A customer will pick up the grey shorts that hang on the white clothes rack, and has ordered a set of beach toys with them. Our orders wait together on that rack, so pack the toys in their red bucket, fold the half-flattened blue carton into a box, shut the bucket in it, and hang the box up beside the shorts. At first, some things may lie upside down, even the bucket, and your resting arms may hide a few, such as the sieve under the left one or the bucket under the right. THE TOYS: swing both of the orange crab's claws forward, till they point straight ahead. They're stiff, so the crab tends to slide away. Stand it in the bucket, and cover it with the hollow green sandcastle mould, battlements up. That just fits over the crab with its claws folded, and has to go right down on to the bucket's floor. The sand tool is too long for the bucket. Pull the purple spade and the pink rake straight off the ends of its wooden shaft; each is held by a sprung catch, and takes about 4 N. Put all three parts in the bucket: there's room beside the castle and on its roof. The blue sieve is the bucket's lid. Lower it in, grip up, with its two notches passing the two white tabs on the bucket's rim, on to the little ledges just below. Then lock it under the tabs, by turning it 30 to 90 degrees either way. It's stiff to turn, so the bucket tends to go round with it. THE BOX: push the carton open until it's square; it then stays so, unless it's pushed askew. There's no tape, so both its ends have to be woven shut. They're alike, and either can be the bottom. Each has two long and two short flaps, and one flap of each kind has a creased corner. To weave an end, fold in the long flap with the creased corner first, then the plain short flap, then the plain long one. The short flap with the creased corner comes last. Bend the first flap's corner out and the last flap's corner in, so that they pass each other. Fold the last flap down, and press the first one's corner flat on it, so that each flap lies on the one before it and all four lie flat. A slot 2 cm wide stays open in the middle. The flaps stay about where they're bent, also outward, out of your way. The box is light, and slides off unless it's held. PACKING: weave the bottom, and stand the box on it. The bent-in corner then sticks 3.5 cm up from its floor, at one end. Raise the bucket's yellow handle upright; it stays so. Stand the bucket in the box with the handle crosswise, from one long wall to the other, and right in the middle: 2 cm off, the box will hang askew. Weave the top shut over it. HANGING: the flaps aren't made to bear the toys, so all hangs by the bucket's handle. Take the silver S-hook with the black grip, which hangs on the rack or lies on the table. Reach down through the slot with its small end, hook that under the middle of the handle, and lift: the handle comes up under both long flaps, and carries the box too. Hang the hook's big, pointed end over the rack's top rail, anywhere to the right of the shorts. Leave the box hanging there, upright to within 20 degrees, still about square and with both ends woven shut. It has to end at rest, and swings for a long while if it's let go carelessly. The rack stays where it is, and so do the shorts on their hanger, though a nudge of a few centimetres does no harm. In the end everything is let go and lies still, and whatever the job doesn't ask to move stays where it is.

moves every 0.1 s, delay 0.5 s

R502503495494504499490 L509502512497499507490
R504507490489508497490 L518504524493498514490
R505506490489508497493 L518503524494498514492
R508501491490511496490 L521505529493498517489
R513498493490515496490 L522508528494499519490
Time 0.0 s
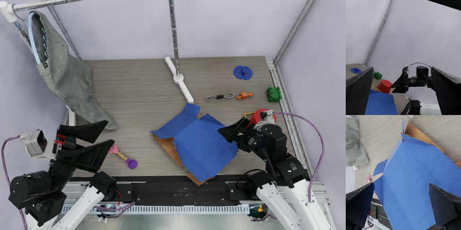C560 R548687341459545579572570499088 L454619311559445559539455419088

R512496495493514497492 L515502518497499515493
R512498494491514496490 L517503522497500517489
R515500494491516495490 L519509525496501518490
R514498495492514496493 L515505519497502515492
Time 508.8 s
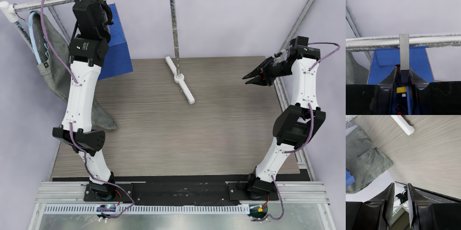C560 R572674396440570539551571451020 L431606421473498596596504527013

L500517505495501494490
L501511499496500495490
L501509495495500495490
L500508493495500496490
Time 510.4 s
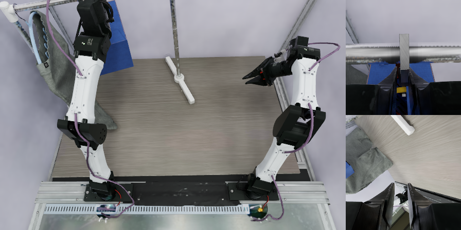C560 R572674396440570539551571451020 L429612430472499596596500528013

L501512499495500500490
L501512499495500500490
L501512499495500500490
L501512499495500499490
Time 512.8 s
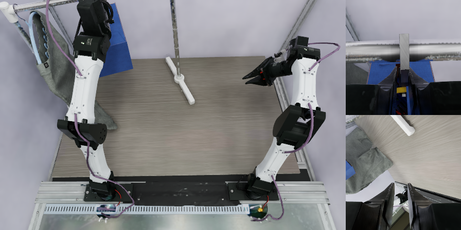C560 R572674396440570539551571451020 L428613430472502596596502528013

L500511499495500500490
L501511499495500500490
L501512499495500500490
L500511499495500500490
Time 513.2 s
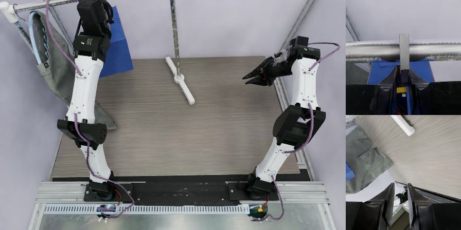C560 R572674396440570539551571451020 L428613430472502596596502528013

L500511498495500500490
L500511499495500500490
L500511499495500500490
L500511499495500500490
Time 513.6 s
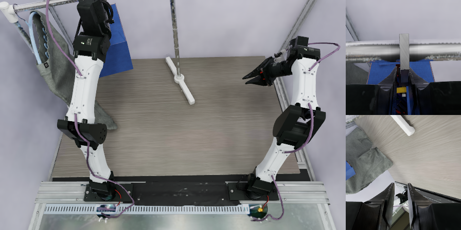C560 R572674396440570539551571451020 L428613430472502596596501528013

L501511499495500500490
L500511499495500500490
L500511499495500500490
L500511498495500500490
L500511499495500500490
L500511499495500500490
L500511499495500500490
L500511498495500500490
L500511499495500500490
L500511499495500501490
L500511499495500501490
L500511499495500501490
L500511499495500501490
L500511499495500501490
L500511499495500501490
L500511499495500501490
L500511499495500501490
L500510499496500501490
L500510499496499501490
L500509499496500500490
L500509499496500500490
L500509499496500500490
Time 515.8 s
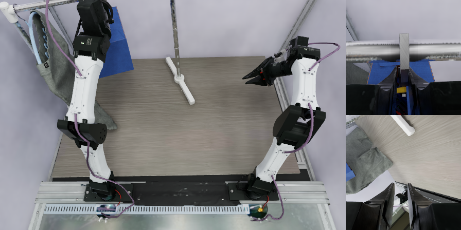C560 R572674396440570539551571451020 L429613429472502596596501528013

L500508500497499500490
L500507501
L500507501
L500507501
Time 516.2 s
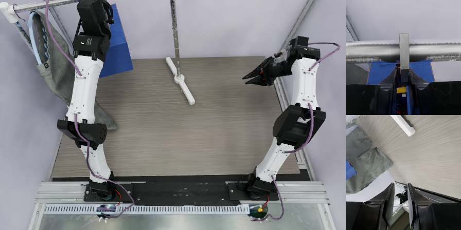C560 R572674396440570539551571451020 L428613429472503596596501528013

L501507501
L501507501
L501507501
L501507501
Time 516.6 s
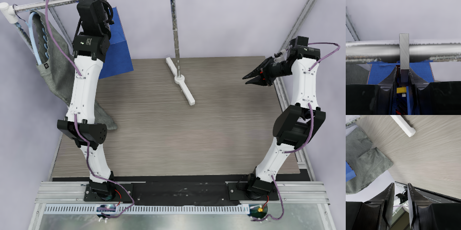C560 R572674396440570539551571451020 L428614429472503596596501528013

L501507501
L500507501
L500507501
L500507501
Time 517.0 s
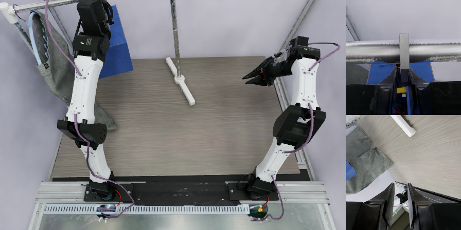C560 R572674396440570539551571451020 L428614429472503596596501528013

L501507501
L500507501
L501507501
L500507501
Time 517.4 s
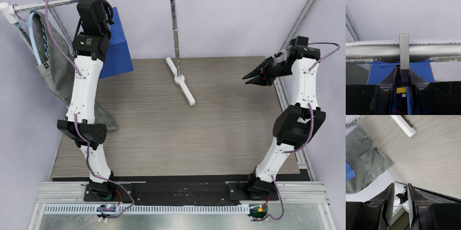C560 R572674396440570539551571451020 L429614429472503596596501528013

L500507501
L500507501
L500507501
L501507501
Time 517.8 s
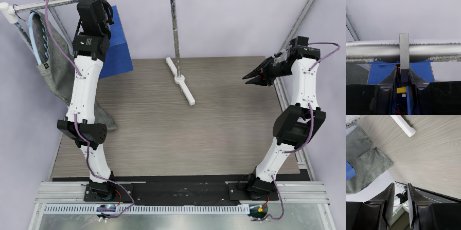C560 R572674396440570539551571451020 L429614429472503596596501528013

L500507501
L501507501
L500507501
L501507501
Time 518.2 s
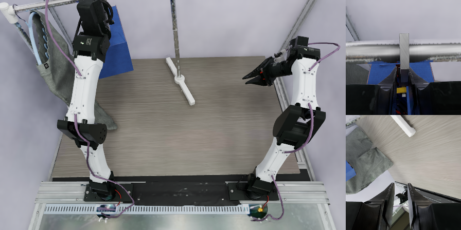C560 R572674396440570539551571451020 L429614429472503596596501528013

L500507501
L500507501
L500507501
L500507501
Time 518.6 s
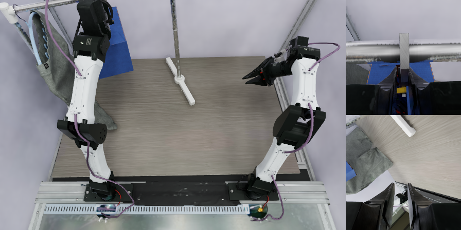C560 R572674396440570539551571451020 L429614429472503596596501528013

L501507501
L501507501
L501507501
L500507501
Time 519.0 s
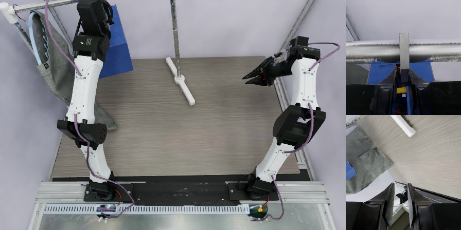C560 R572674396440570539551571451020 L429614429472503596596501528013

L500507501
L500507501
L500507501
L499507501
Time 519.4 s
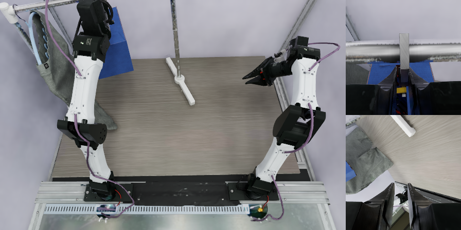C560 R572674396440570539551571451020 L429614429472503596596501528013

L499507501
L499507501
L500507501
L500507501498500501509
L500507501
L500507501
L501507501
L501507501
L501507501
L501507501
L500507500497500500500
L500508498496499500500
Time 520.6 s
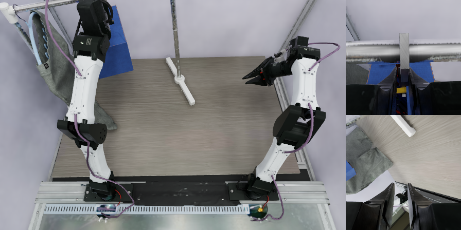C560 R572674396440570539551571451020 L429614429472503596596501528014

L501507498496499500500
L501507497496499500500
L500506497496499500500
L499506498497499500500
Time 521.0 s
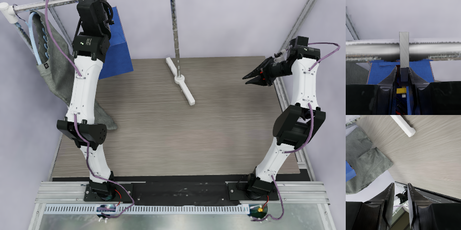C560 R572674396440570539551571451020 L428614429472504596596501528014

L499505498497499500500
L500504499
L500504498498499500514
L500503498
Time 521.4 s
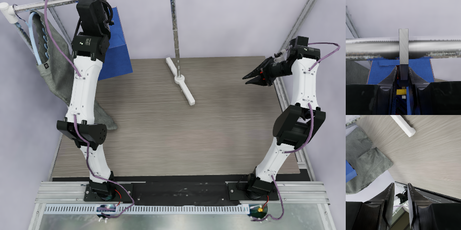C560 R572674396440570539551571451020 L429614428472505596596502528014

L501501500500499499496
L501494502503499499488
L502491503504499499491
L501490503505499499500
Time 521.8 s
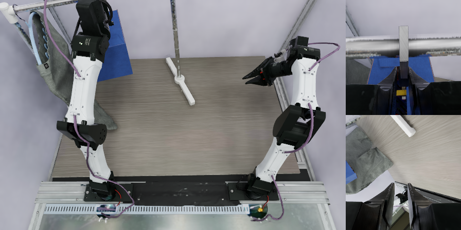C560 R572674396440570539551571451020 L429615427472507596596503528015

L501490503505499499500
L502490504505500499500
L502490504505500499500
L502490504505500499500
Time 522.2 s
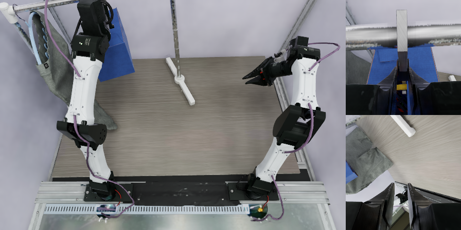C560 R572674396440570539551571451020 L428617426472511595596505528014

L502490504505500499500
L502490504505500499500
L502490504505500499500
L502490504505500499500
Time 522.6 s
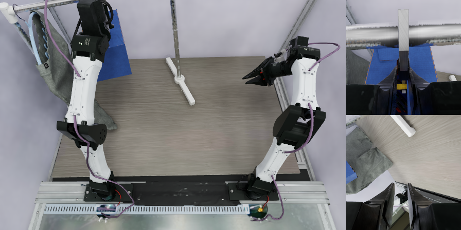C560 R572674396440570539551571451020 L428617426472511595596505528014

L502490504505500499500
L501490504505500499500
L501491502504500499500
L500491501504500499500
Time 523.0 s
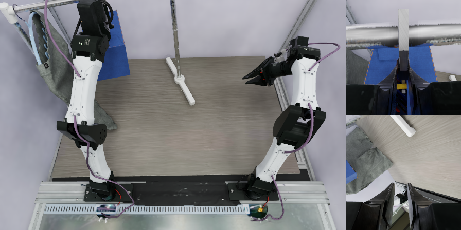C560 R572674396440570539551571451020 L428617426472511595596505528014

L500491500504500499500
L500492500504500499525
L500492500503500499525
L500494499503500499519
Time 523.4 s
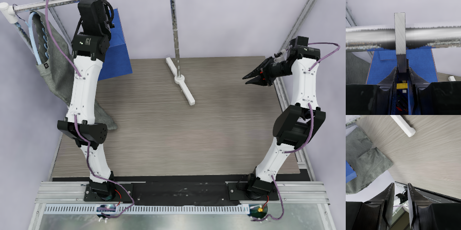C560 R572674396440570539551571451020 L429617427472511595596504528014

L500497498
hold
L500502499
L500503499
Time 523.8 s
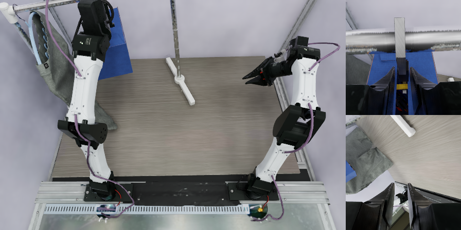C560 R572674396440570539551571451020 L429616427472509595596503528029

L500503498
L500503498
L503503485499499498506
L507503471500498497506
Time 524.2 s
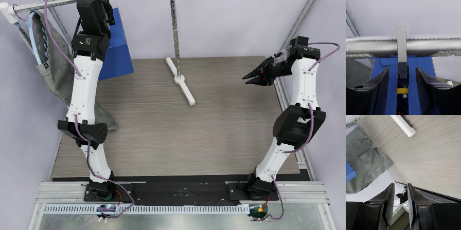C560 R572674396440570539551571451020 L429614428472506596596502528039

L510507458498498496511
L510501447498498496507
L503490456501498497505
L501492458500497497506
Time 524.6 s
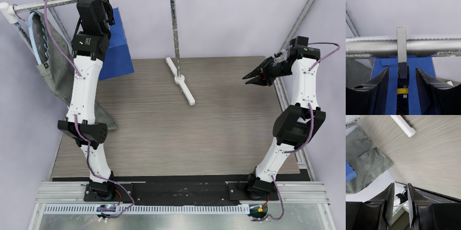C560 R572674396440570539551571451020 L429614428471506596596502529041

L503501460497497498506
L504511471495498499505
L505512469494499500500
L502509469495498501500
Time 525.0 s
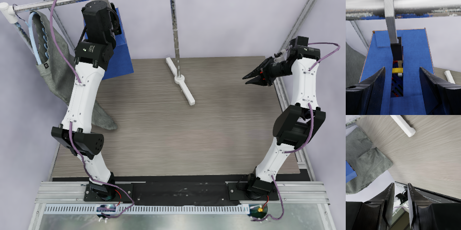C560 R572674396440570539551571451020 L433618419472511595596502528051

L502509467495498502500
L501507473496498502500
L499506476496499502500
L498506480496499502500
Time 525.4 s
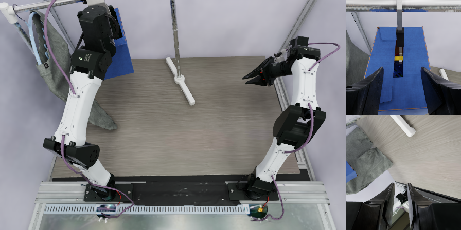C560 R572674396440570539551571451020 L436615408471510595596498529056

L500509482496500502500
L501509483496500502500
L500509483496500502500
L500507484497500502500
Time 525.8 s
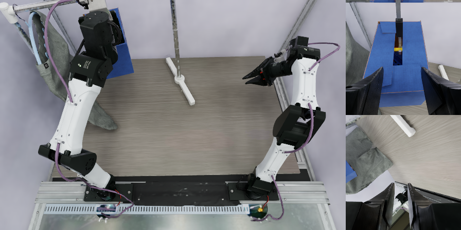C560 R572674396440570539551571451020 L438614402471510595596498529056

L500507484496500502500
L500508485496500502500
L498508488496500502500
L497508490496499502500
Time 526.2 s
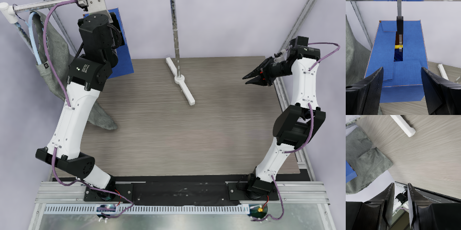C560 R572674396440570539551571451020 L439613399472509595596498529056

L496509491496499502500
L496509491496499502500
L496509492496500502500
L497509492496500502500
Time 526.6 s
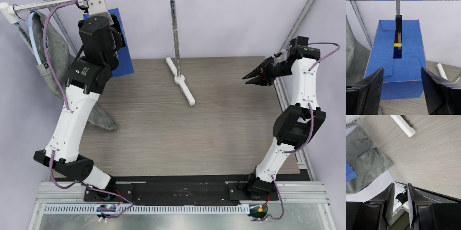C560 R572674396440570539551571451020 L440612397472509596596498528056

L497509492496500502500
L497509492496500502500
L496509492496500502500
L497509492496500502500
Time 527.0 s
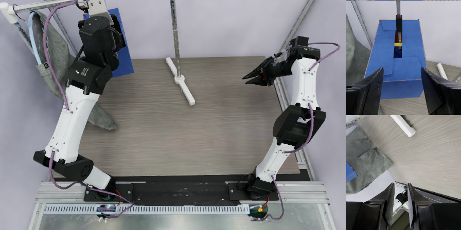C560 R572674396440570539551571451020 L440612396472509596596498528056

L497508493497500502500
L498508495497500502500
L498508496497500502500
L499507496497500502500
L499507496497500502500
L499507497497500502500
L498506496497500501500
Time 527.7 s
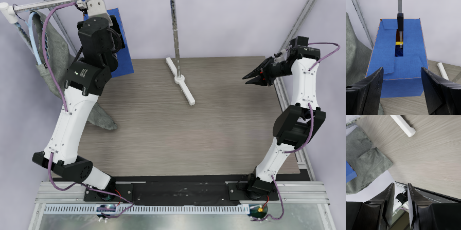C560 R572674396440570539551571451020 L440612395472509596596499528056

L498507497497500501500
L498507496497500502500
L498506497
L498506497
L498506497
L498506497
L498506497
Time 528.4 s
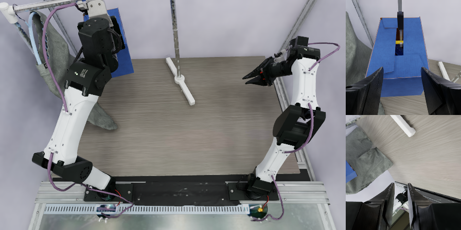C560 R572674396440570539551571451020 L440613395472510595596499528056

L498506497
L498505497
L499504497
L499503498
L499502499
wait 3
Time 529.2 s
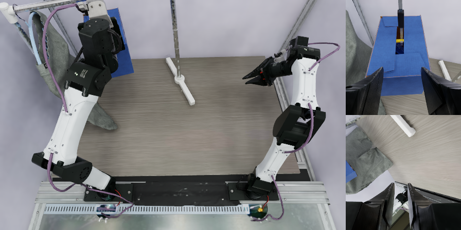C560 R572674396440570539551571451020 L439614394472511595596500528056

hold
hold
hold
hold
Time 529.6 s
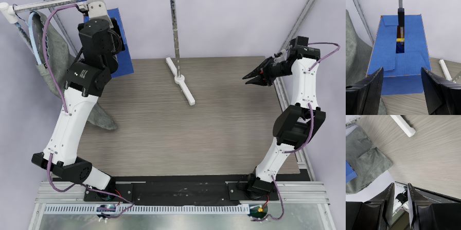C560 R572674396440570539551571451020 L439614394472511595596500528056

hold
hold
hold
hold
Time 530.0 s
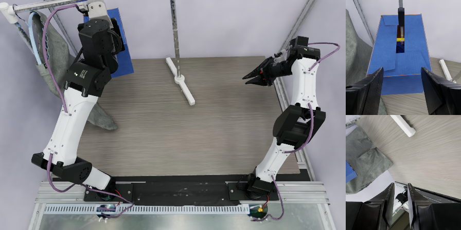C560 R572674396440570539551571451020 L439614394472511595596501528056

hold
hold
hold
hold
